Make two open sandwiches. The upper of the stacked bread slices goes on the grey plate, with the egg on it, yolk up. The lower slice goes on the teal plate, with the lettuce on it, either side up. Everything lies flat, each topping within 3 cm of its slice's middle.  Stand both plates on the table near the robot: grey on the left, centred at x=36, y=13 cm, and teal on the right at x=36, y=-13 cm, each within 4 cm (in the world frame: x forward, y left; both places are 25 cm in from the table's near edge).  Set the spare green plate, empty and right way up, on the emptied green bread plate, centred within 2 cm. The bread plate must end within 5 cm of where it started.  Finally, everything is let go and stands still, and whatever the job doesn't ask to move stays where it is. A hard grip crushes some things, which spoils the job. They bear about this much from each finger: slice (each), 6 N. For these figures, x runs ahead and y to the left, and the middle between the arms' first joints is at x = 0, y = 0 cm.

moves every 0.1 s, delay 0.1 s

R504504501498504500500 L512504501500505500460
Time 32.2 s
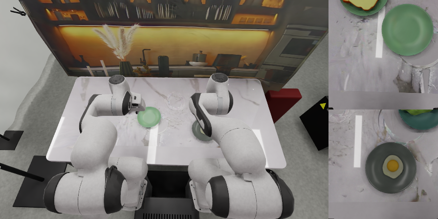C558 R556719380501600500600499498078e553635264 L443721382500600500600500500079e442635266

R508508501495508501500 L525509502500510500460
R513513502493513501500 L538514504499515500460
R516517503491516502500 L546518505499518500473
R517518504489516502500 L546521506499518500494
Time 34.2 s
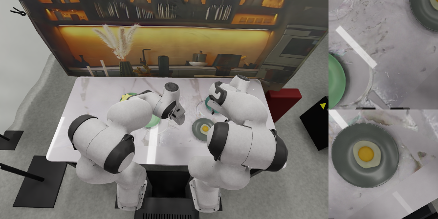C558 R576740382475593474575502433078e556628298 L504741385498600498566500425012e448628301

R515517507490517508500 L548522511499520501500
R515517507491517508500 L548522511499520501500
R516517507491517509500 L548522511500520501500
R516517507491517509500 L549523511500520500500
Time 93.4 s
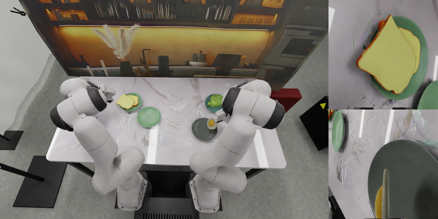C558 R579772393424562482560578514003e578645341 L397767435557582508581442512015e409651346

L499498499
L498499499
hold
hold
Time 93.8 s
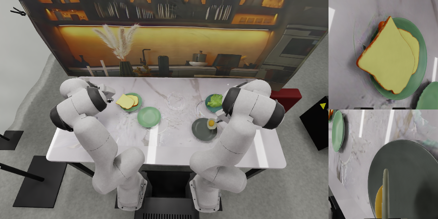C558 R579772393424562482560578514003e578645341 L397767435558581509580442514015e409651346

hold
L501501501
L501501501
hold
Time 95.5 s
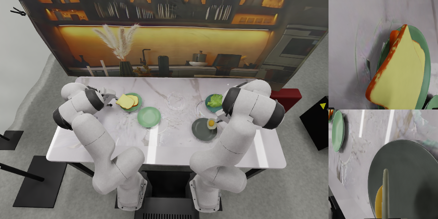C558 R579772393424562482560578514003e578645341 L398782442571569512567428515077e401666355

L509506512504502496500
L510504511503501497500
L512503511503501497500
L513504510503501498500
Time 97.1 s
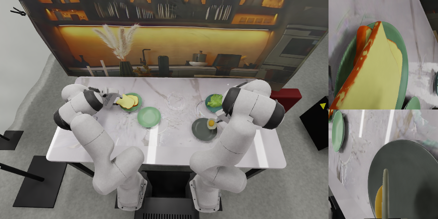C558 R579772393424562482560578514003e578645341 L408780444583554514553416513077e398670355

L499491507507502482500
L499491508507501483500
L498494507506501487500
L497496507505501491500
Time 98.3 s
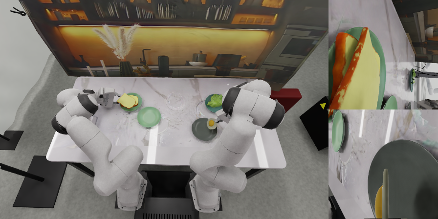C558 R579772393424562482560578514003e578645341 L408776446592536516535407507077e392677354

hold
L502500499
L501499499
L501500498
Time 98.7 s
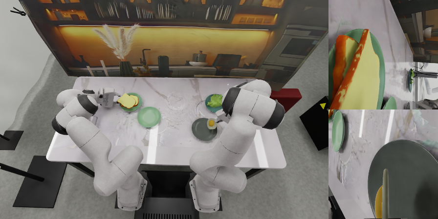C558 R579772393424562482560578514003e578645341 L408776446592535516534406506077e391678354

L500500498
L500500498
hold
hold
hold
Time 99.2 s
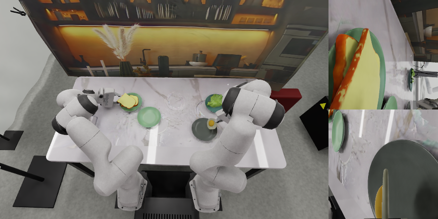C558 R579772393424562482560578514003e578645341 L408777446592535516535406506077e391678354

L500499499499500501460
L500499499499500501460
L500499499499500501460
L501499499499500500471
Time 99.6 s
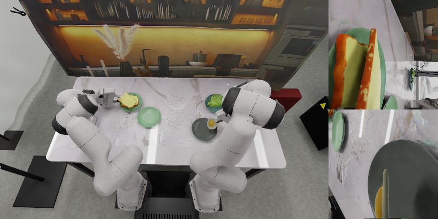C558 R579772393424562482560578514003e578645341 L408776446592535516535406505029e391678354

L501500499499500500492
hold
hold
hold
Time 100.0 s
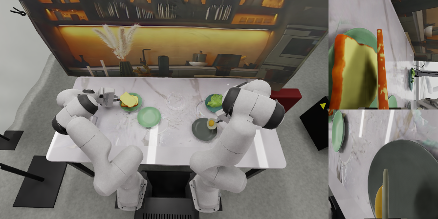C558 R579772393424562482560578514003e578645341 L408776446592535515535407506008e391678354

hold
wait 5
L504494501501500496500
L509490501501500492500
L513485503502499490500
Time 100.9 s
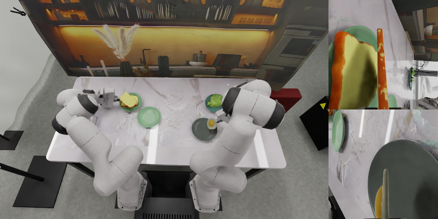C558 R579772393424562482560578514003e578645341 L408776445593535514534406506008e391677354

L516481506502498489500
L519478508502497491500
L520475508502497493500
L517476507502497496500
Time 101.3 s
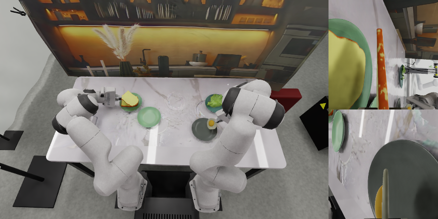C558 R579772393424562482560578514003e578645341 L413772446595528513527404506008e392677354

L514478505502497497500
L508485504501497498500
L504491504501497498500
L502495504501496498500
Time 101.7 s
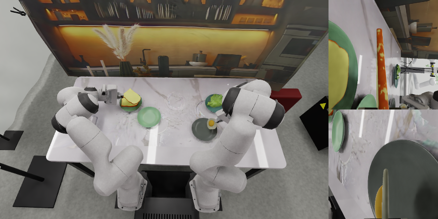C558 R579772393424562482560578514003e578645341 L417767446596527513526404505008e393674354

L501497505501496497500
L501498505501496497500
L500498505501496498500
L500498505501497498500
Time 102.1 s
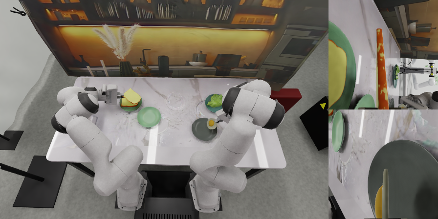C558 R579772393424562482560578514003e578645341 L417766446596526514525403505008e393673353

L499499504
L499501503
L500502502
L500503502
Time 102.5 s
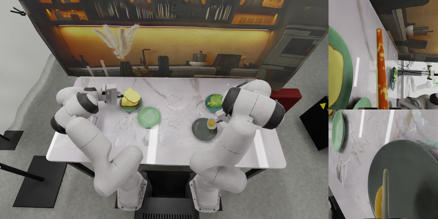C558 R579772393424562482560578514003e578645341 L417765447596524516524403505008e393673353

L501502501
L500502501
hold
hold
hold
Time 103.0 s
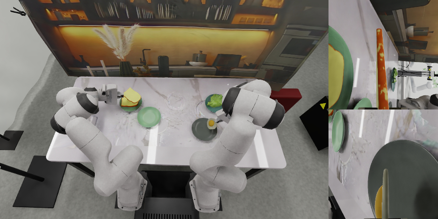C558 R579772393424562482560578514003e578645341 L417766447596524516524403505008e393673353

hold
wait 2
R505491504 L513496498501503501500
R510482507 L527492494501506501500
R513477509 L540491490500509501500
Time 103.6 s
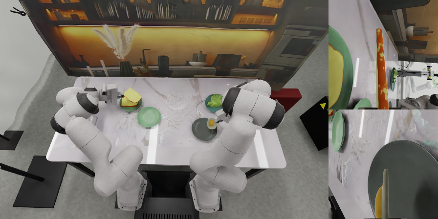C558 R579772393424562482560578515003e578644340 L419766447596524516523403505008e393673353

R514475509 L548491484500511503500
R514477508 L548492481500512504500
R512482505497499500500 L548493478500513505500
R511486503496499500500 L547495477500513506500
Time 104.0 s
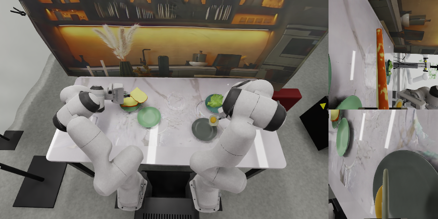C558 R582765396423562485560578516003e577643338 L432763446597521508521402503008e396671354

R510489501496498500500 L545497476501513507500
R509493500496498500500 L545499476501513507500
R508495499496498500500 L545500476501513506500
R507496499496498500500 L543500476501512506500
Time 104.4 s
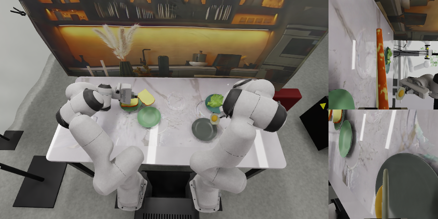C558 R583763397423562485560578516003e577642337 L446762442597522497523403501008e401668356

R506497498496498500500 L543500476501512506500
R506497498496499500500 L543500476502513506500
R506498498496499499500 L542500477502513506500
R505499500497499499500 L543501477502513506500
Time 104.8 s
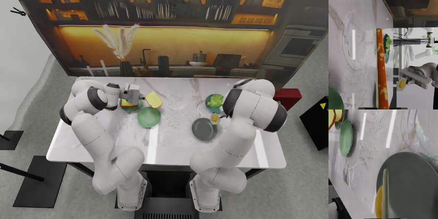C558 R584762397423562484560579515003e577642337 L460762437596523487523403498008e405666358

R503500500 L543501477502513506500
R501501501 L542501477502513506500
R500502501 L542501478502513506500
R500502501 L541501478502513506500
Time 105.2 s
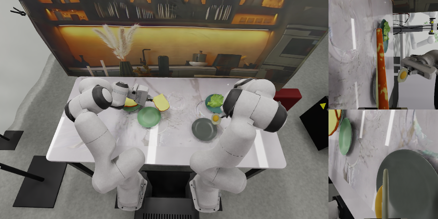C558 R585761396424562482560578514003e578642337 L474762433594525477524403495008e411665360

R499503501 L540501478502513506500
R499502501 L540502478502513506500
L541502479502513506500
L539502480502512506500
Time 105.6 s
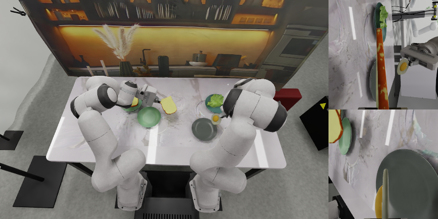C558 R585762396424562482560579514003e578643338 L488762429591526467524403491008e416665363

L540502480501512506500
L541502480501512506500
L540503481501512506500
L540504482501512505500
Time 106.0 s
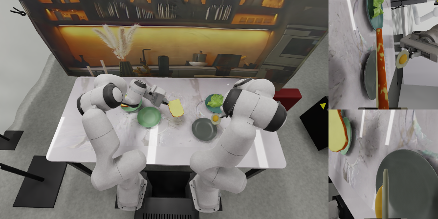C558 R585762397424562481560579514003e578643338 L502761424587528458525404487008e422665365

L541504483501513505500
L540504485500512505500
L541505487500512505500
L542506488501512504500
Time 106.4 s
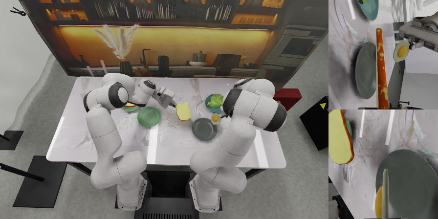C558 R585762397424562481560578514003e578643338 L515761418581530450525405483008e429665367

L541507489501512504500
L542509490501512504500
L539510491501511504500
L535510492500510503500
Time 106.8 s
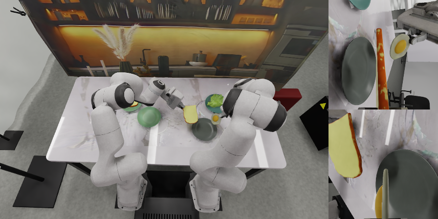C558 R585762397424562481560578514003e578643338 L528761414575532442524405480008e436667369

L524509495500508503500
L519510497500507503500
L515509497500506503500
L513509497500506503500
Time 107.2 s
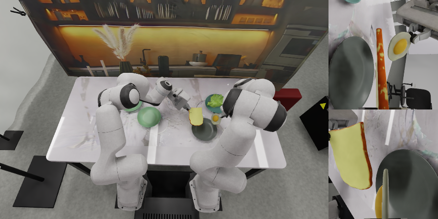C558 R585762397424562481560578514003e578643338 L537762411571532437524405478008e441670371

L512508497500506503500
L511507497500506503500
L507506497500505503500
L506506497500505502500
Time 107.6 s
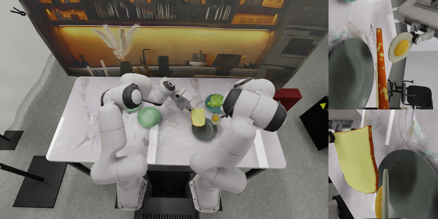C558 R585762397424562481560578514003e578643338 L541763411569533435523406477008e443672372

L506506496500505502500
L507506496500505503500
L507506496500505503500
L505505496500504503500
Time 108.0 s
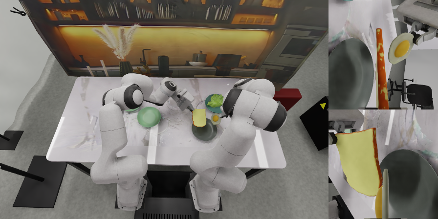C558 R585762397424562481560578514003e578643338 L543764410568533434523406476008e445673373

L502505497500504503500
L500505498500503503500
L499505498500503503500
L499505498500503503500
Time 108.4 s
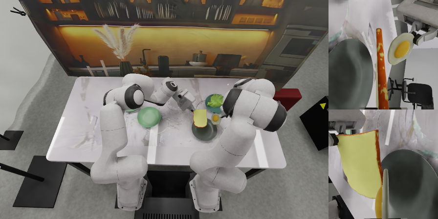C558 R585762397424562481560578514003e578643338 L544764410567533434523406476008e445674373

L499505498500503503500
L499504498500503502500
L500502499
hold
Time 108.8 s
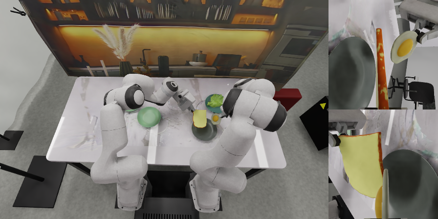C558 R585762397424562481560578514003e578643338 L544765410566535433524406475008e446674373

hold
L497499499
L497500500
L498500500
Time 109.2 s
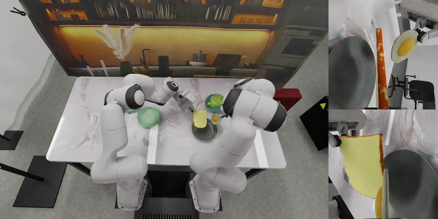C558 R585762397424562481560579514003e578643338 L544765410565535432524406475008e446675373

hold
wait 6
L504507495501500501500
L509514490502500502500
L514519486503500502500
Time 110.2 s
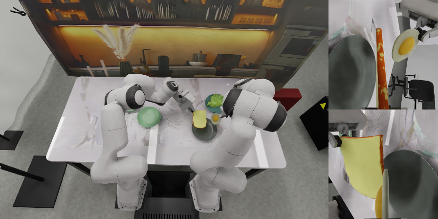C558 R585762397424562482560578514003e578643338 L544766409564535432525406475008e447675373

L515522485503499502500
L514522487504499502500
L509518491503498501500
L505516494503498501500
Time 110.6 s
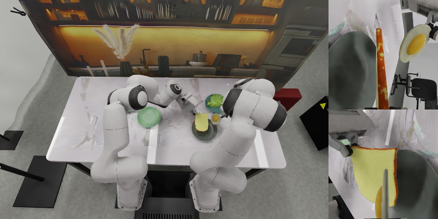C558 R585762397424562482560579514003e578643338 L548770405562537431526407474008e450676374

L503514496503498500500
L503514496503498500500
L504514495503498500500
L504515495503498500500
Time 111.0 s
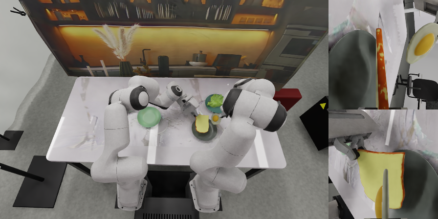C558 R585762397424562482560579514003e578643338 L549773404562537431527407474008e451677374

L504515495503499500500
L503513496503499500500
L502510498503499500500
L501508499503498500500
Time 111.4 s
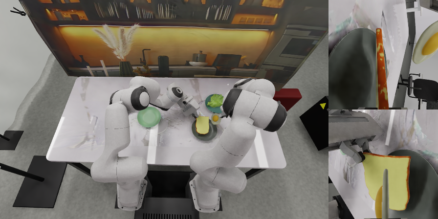C558 R585762397424562482560579514003e578643338 L550775403562538431527407474008e452679375

L501506500503498500500
L501506500503498499500
L501505499503499499500
L501504498
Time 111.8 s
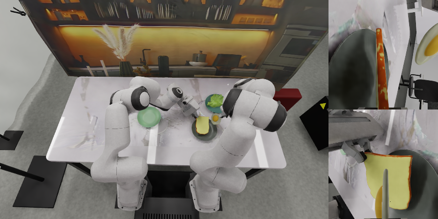C558 R585762397424562482560579514003e578643338 L550776403563538432528408473008e452679375

L501502498
hold
hold
L501498500
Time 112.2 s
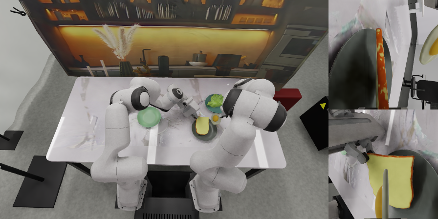C558 R585762397424562482560579514003e578643338 L550778403563539433527408472008e452679375

L501498500
hold
hold
hold
